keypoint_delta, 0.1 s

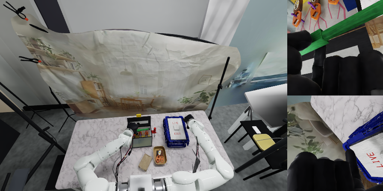R 418 1093 691, 20 98 0, 0 0 -100, 61, tips -36 -116 203, -22 -193 201, -30 -137 94, -13 -136 82, 2 -128 80. L -83 1080 616, 38 92 4, -10 0 99, 16, tips -27 155 183, -18 167 177, -29 139 86, -18 136 76, 1 131 70. Camera 1337, -1 71 70, 100 2 0

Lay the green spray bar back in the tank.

R500500500500500505499500496t501499500i500500500l500500500 L551503506504500484501500515t500500500i500500500l500500500
